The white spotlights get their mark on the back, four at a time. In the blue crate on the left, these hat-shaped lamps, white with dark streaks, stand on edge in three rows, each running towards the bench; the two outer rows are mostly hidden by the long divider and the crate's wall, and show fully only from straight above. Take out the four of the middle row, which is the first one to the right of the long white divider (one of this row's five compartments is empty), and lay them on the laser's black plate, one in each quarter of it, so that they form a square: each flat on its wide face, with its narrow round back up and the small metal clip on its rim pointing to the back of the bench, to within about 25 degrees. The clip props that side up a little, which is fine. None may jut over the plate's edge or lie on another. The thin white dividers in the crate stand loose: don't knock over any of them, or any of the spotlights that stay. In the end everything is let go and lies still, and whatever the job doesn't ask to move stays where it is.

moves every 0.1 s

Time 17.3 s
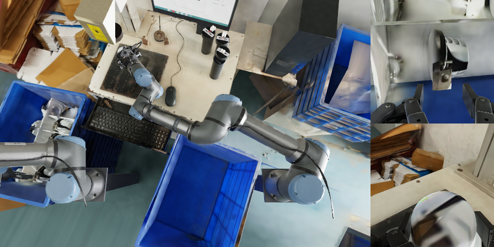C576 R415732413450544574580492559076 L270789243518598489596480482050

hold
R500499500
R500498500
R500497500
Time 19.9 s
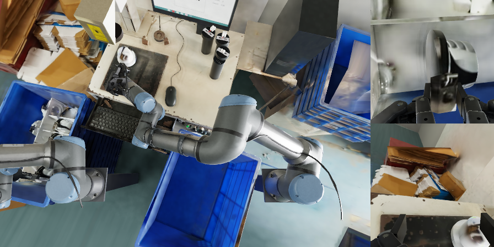C576 R409707365431535563546454576088 L273800242518598488596480481031

R485479453520478497500 L500467500
R485480454520477497500 L500456500
R485480454520477498500 L500442500
R485480454520477497500 L500438500
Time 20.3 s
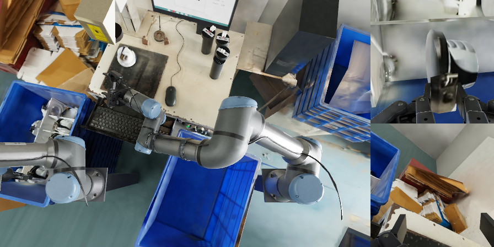C576 R404700349416524548523434572088 L273784242518598489596480481031

R485480454520477498500 L504434505
R485480454520477498500 L509433509500501500490
R488483460517480498500 L518432518500503500490
R490485465514483498500 L523431523501505500490
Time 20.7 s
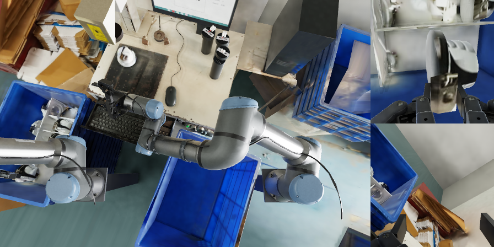C576 R399693334406518529503419558088 L277760246518598488596480479031

R494490478509490499500 L531434532501507499490
R496494486506494500500 L534437536501507498490
R498496495502498500500 L541444542500510495490
R498498497 L544447545500511493490
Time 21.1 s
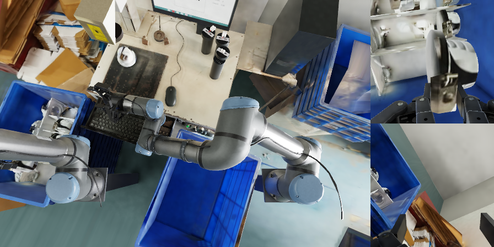C576 R398692329404517523498415552088 L290738259521597487592476469031

R499499499 L546451548500513492490
R499498500 L546452549501513492490
L547454550501513491490
L547454550501513491490
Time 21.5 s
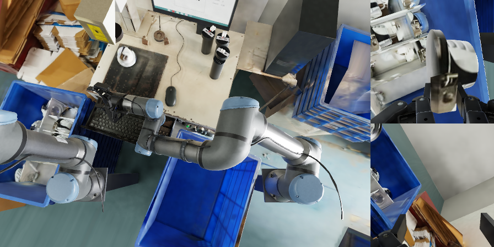C576 R398691329404517523498415553088 L307721276529594484582466454031

L548457551500513490490
L550460551500513490490
L553467553500513488490
L555472554501512486490
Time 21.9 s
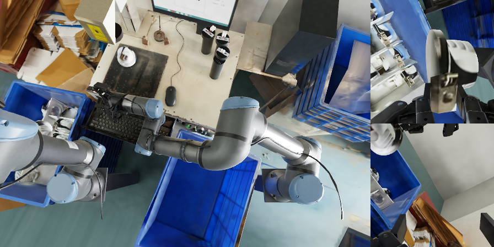C576 R398691329404517523498415553088 L326707295539590479569456442031

L557479555501511483490
L558482555501511482490
L560484555501511482490
L560483556501512483490
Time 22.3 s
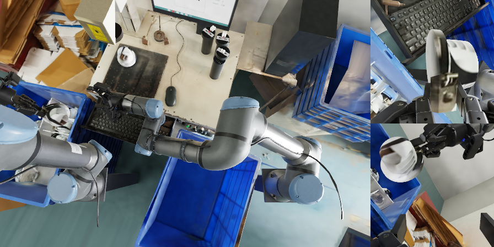C576 R398691329404517523498415553088 L344701312553581474551446434031

L559483555501511483490
L558484555501511483490
L550486547500509485490
L544488541500508487490
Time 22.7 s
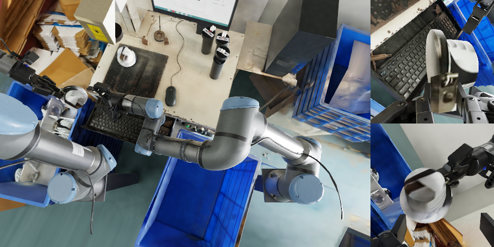C576 R398691329404517523498415553088 L366695333566568467528437427031

L527493525500505492490
L517496516500504495490
L505499505
L503499502
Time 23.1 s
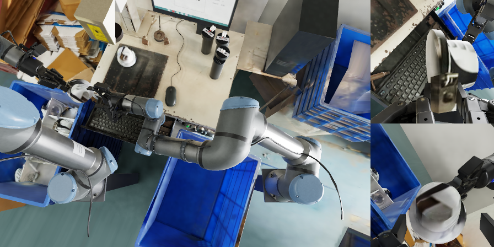C576 R398691329404517523498415553088 L372693339568564464521436426031

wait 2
R497501500
R493502501
R482505503
R474508505500499499500
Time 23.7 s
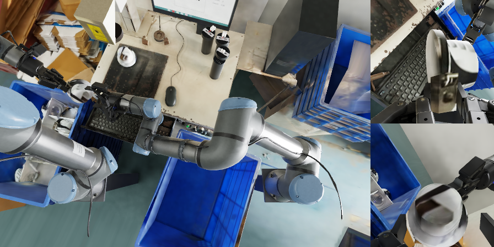C576 R394692330404517523498415553088 L372693339568564464521436426031

R469508506
R470508506
R475506507
R479505506
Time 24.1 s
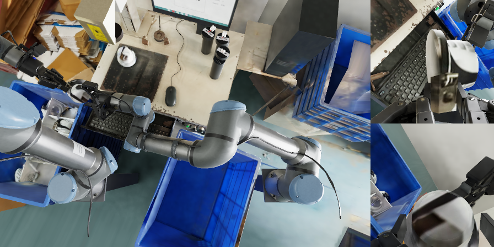C576 R384694332404517522497415553088 L372693339568564464521436426031

R487504503
R492503502
R497502500500500500460
R499501500500500500460
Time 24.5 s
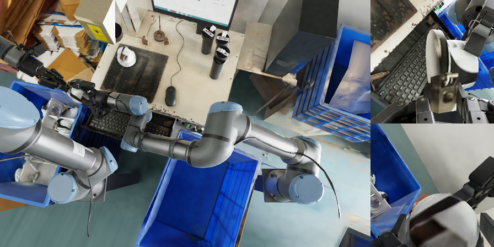C576 R381694333404517522497415553083 L372693339568564464521436426031

R500501500500500500460
R500501501500500500460
R500501501500500500460
R500501501500500500460
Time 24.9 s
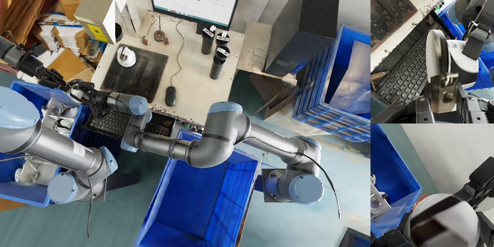C576 R381695332404517521497415553079 L372693339568564464521436426031

R501501501
R501500501
R501500501
R501501501
R501501501
R501500501
R501500501 L500500500500499499519
R500501501 L500500500500499499519
R500500500 L500500500500500499519
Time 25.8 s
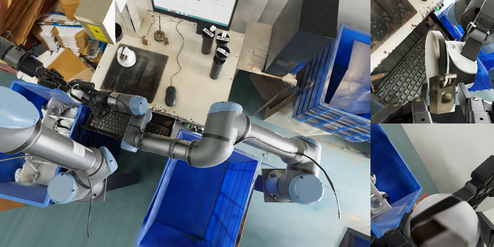C576 R381695333404517521496415553079 L372693339569563464521435427044

L499501501500500500511
hold
hold
hold
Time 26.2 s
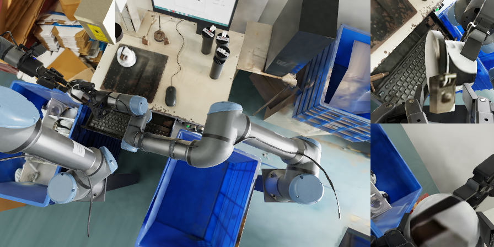C576 R381695333404518522496415553079 L372693339569563464521435426050

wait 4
L498498501
L497497501
R501501502498502501490 L489495503500500501500
R503503505497504501490 L483495503500499502500
R507509513490512502490 L467504501499496506500
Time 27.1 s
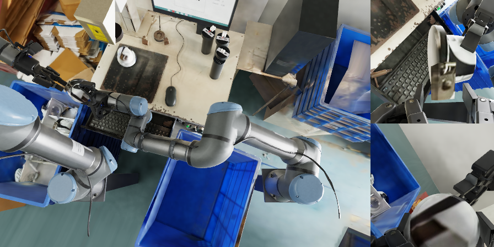C576 R381695334405517525499417555079 L368692340568564465522436427050

R511515519485518503490 L457515496498493509500
R516520528478526506490 L444533490497489514500
R519523533475529507490 L441543486496487516500
R521526536472532507490 L437550483496485518500
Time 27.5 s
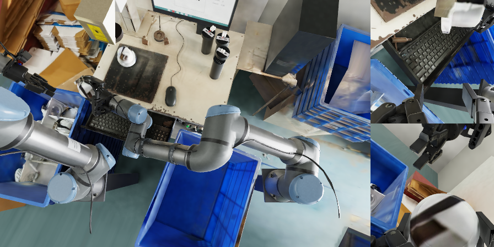C576 R387701344415520548525435571079 L348704337560574471543439433050

R522530536471533506490 L436549483497485518500
R522530535471533506490 L436551482498484518500
R522528536471533507490 L436551482498484517500
R521526536473532508490 L438553482498483516500
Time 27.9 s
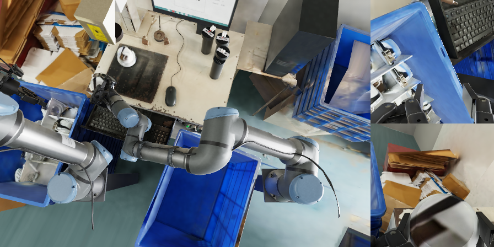C576 R395712356438536569560465572079 L325722331547586480567450446050

R521525537474532508490 L439554483499483516500
R520528540478529507490 L444558484500482515500
R519534541482526506490 L447561485501482515500
R515535537489519505490 L452565486501482514500
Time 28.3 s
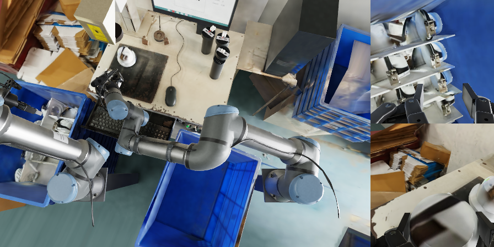C576 R402721370459551576584488553079 L304743325534594489586465463050

R512533532493514504490 L453567487501482514500
R508527521497507502490 L462568489501485512500
R505522514498504500490 L468568490501487510500
R503515506 L482566494501493506500
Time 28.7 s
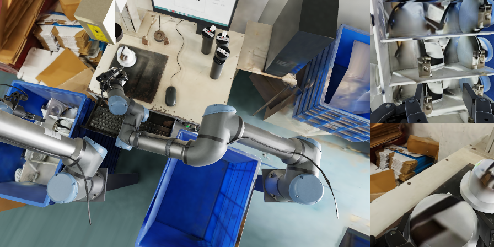C576 R404729377465553577589493545079 L291767322521598496595479479050

R502510504 L490565496500496503500
R502506502 L498557499
R501506502 L500549499
R501506501 L500530500
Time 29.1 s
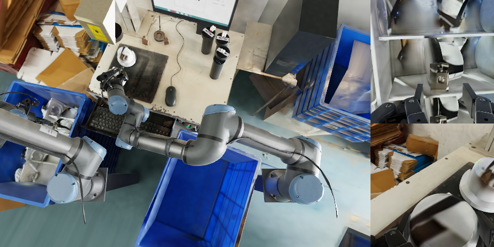C576 R404730378465553577589493545079 L289787321519598496596480481050

R501505501 L500518500
R501504501 L500506500
R501503501 L500503500
R501503501
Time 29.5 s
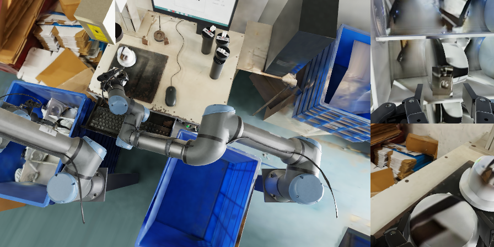C576 R404731378466553577589493545079 L289790321519598496596480481050

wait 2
R500501500
R500502500
R500502500
R500502500
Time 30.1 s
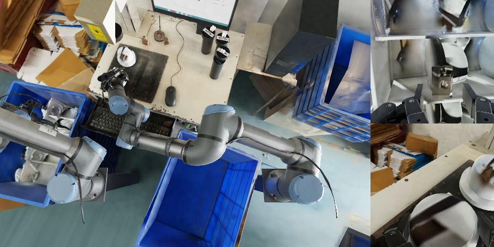C576 R405731378466554577589493545079 L289790321519598496596480481050

R500502500
R500502500
R500502500
R500502500
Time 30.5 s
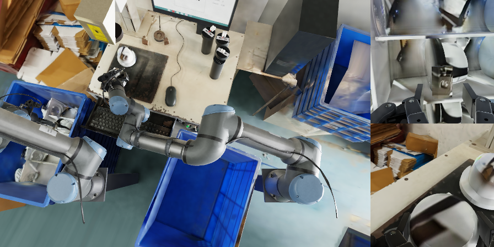C576 R405732378466554577589493545079 L289790321519598496596480481050

R500502500
R500502500
R499502500
R499502500
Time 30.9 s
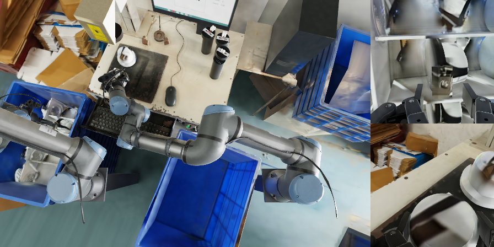C576 R405733378466553577589493545079 L289790321519598496596480481050

R499502500
R500502500
R500503500
R500504500
R500500500
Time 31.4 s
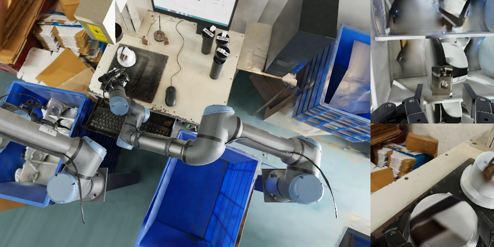C576 R404733378466553577589493545079 L289790321519598496596480481050

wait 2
R500499500
R500498500
R499497500
R499496500
R499497500
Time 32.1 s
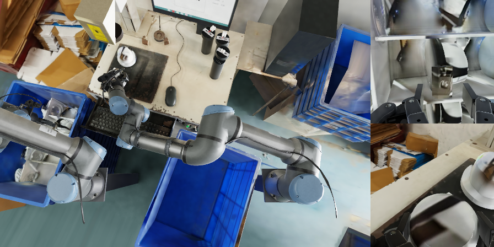C576 R404733378466554577589493545079 L289790321519598496596480481050

R500498500
R500497500
R500497500500500501514 L501504500
R500498500500500501509 L502507500
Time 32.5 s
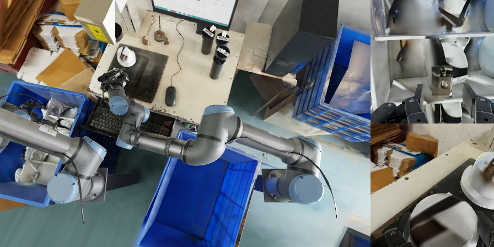C576 R404733378466553577589493545080 L289790321519598496596480481050

R500497500500500501509 L503515499500499500500
R500497499500500500507 L504520499
R502493495 L504519499500499500493
R504489491 L503514500500500500493
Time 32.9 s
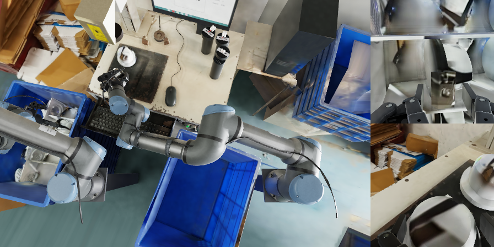C576 R404731378466553577589493545088 L291796321519598496596480482049

R507479483 L502508500500500500494
R508473478 L501506500
R506467471502496499500 L499502500501500500460
R502465467503492498500 L499501500501500500460
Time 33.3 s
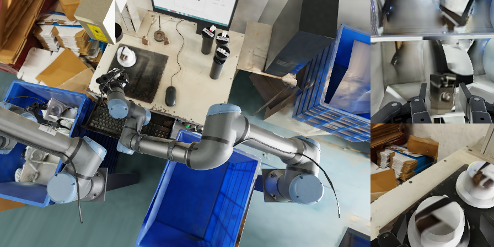C576 R407721370464553577588492547088 L291798321519598496596480481035

R496462460506484497500 L499500500500500500460
R492462456507480497500 L499500500500500500470
R490464457510475498500 L499499500500500500470
R490467461511474500500 L500499501500500500470
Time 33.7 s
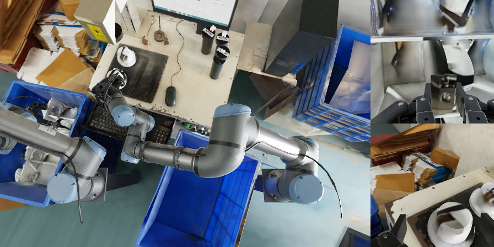C576 R405708355447547570573484566088 L291798321520598496596480481030

R491472468512473503500 L500497500
R491474471512473505500 L499496500
R492477474513473507500 L499488501
R493477476513473507500 L500483500
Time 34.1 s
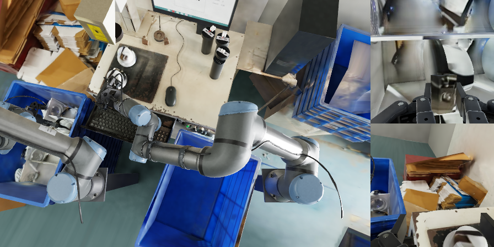C576 R402698345423533554549476584088 L291795321520598496596480482030

R494478476512473507500 L500467500
R494479477512473506500 L500458500
R495480479510476506500 L499444501
R496484482509480505500 L500440501
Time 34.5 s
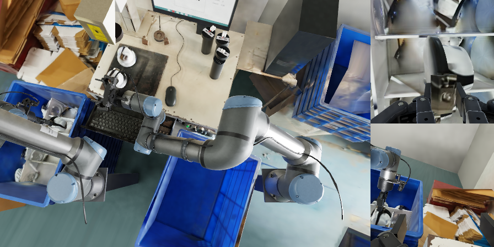C576 R399690337407520530523467592088 L291780321520598496596480482030

R497493489506488503500 L503435501
R498497493504493502500 L506434502501502500490
R499501498 L514431504501503500490
R500502499 L519428505501505500490
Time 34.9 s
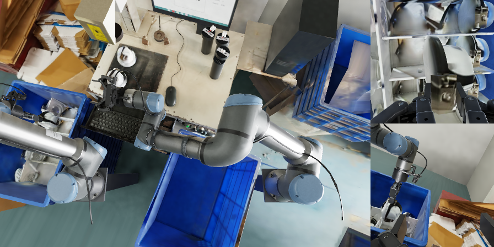C576 R399688334404516523516463592088 L294756321520598496596480479030

R500503500 L529428508501506498490
R500503500 L534430509501507495490
R500503500 L543434513500507491490
L547437513499507489490
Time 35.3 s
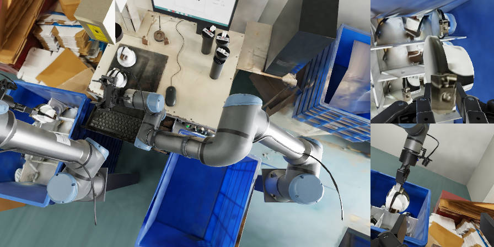C576 R399688334404516523516463592088 L307732325527596494592473472030

L553440515498507486490
L555442515498507485490
L559447516498507481490
L562451516498507479490
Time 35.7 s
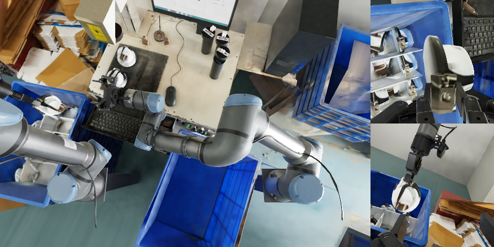C576 R399688334404516523516463592088 L327712330545588489582454465030

L567458516497506474490
L571463516496506470490
L573469516495506467490
L573470517495506466490
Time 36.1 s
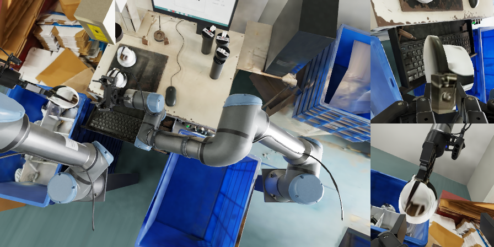C576 R399688334404516523516463592088 L349700335570569481560429463030

L564475515495505471490
L554478513496504475490
L534486508498502485490
L521491505499501490490
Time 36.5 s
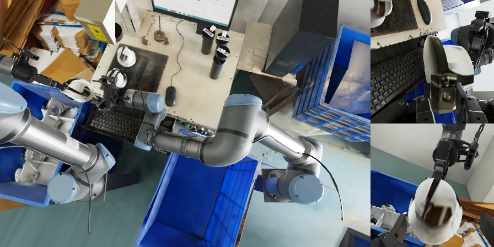C576 R399688334404516523516463592088 L369692339587542474532412465030

L507497502499500497490
L504499501
hold
hold
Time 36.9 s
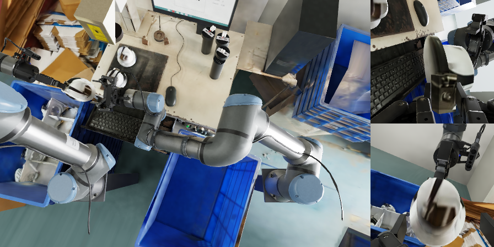C576 R399688334404516523516463592088 L371691340588540474530411466030

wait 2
R496500501
R492501501500499499500
R481503503499498499500
R474505504
R469505506
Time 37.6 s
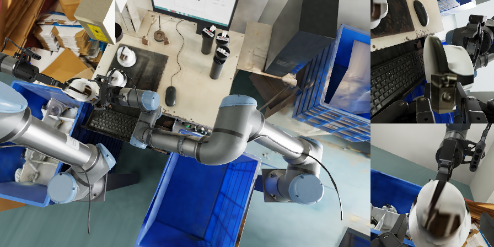C576 R392690336404517521514464592088 L371691340588540474530411466030

R470505506
R474504504
R479504504
R487503502
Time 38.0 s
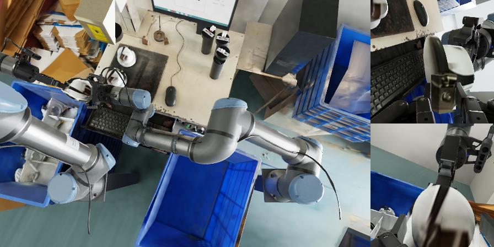C576 R384691338404517521514464592088 L371691340588540474530411466030

R491501501
R496500499500499500460
R498499499500499500460
R499500498500500500460
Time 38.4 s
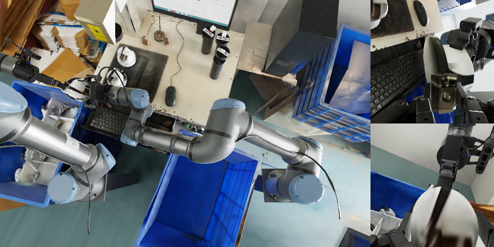C576 R382692338404517520513464592076 L371691340588540474530411466030

R500500500500500500460
R500500500500500500460
R500500499500500500460
hold
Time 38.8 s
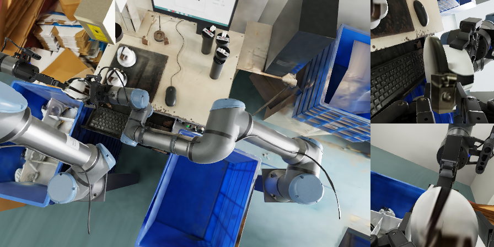C576 R382692338404517521513464592076 L371691340588540474530411466030

hold
hold
hold
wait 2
L500500499500500500519
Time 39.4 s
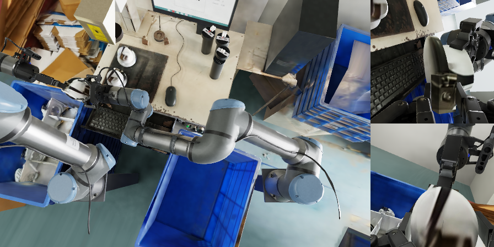C576 R382692338404517521514464592076 L371691340588540474530411466030

L500500499500500500519
L500500500500500500519
L499500500501500500512
L499500500
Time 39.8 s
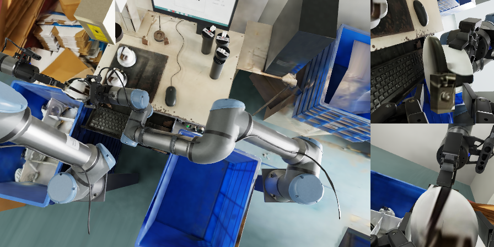C576 R382692338404517521513464592076 L371691340588540474530411466049

L500500500
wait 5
L498499501
L497498501
R502500502499501500490 L488497502
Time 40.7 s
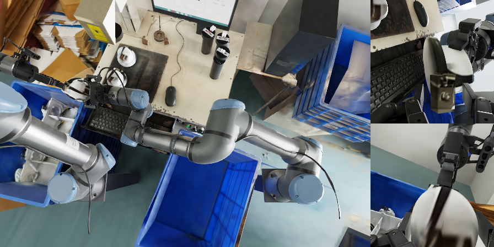C576 R382692338404517521513464592076 L371691340588540474530411465049

R504501503498503500490 L480498501499500501500
R514505509495511500490 L465507495499499505500
R522508513492518500490 L457515489500498509500
R534513521487528499490 L447530478500497514500
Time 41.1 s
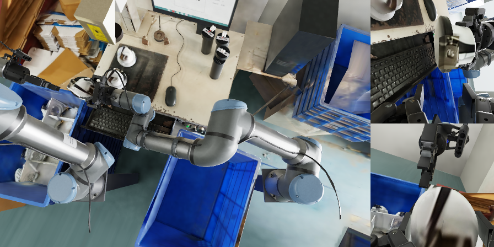C576 R388694341408519534528470591076 L358694338585546475537414466049

R540515525485533499490 L444537472500497517500
R546517528483537499490 L441544467500496519500
R547518527483538500490 L440544467501496519500
R548518527483538500490 L440545466501495519500
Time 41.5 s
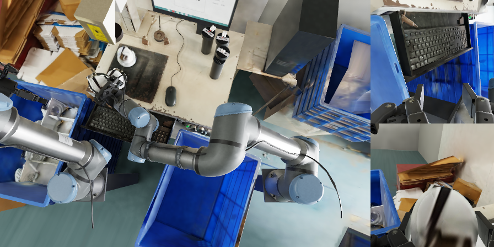C576 R404700351432531566566487574076 L338709327573565479557425467049

R548519527483538499490 L440545466501495519500
R548519527483538499490 L441545467501494519500
R548519527483538499490 L441545467501494519500
R548518526484538499490 L443548468501494519500
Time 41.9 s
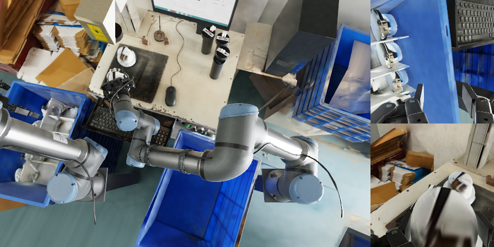C576 R421707360469548582593498537076 L316725315557581485576442471049

R547517527484537500490 L444550468502494518500
R544517531486532500490 L448555471502494518500
R541518535488526500490 L451559471502494518500
R534519542493516500490 L455562474502494518500
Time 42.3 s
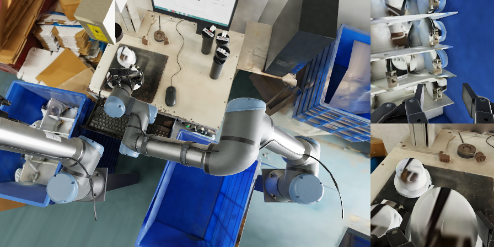C576 R435712369497560580600501502076 L300742306540591490588459475049

R530523546496509500490 L456562474503494517500
R526525550499503499490 L463563479503495514500
R524524550 L471564482502496511500
R522525549 L484564489501497506500
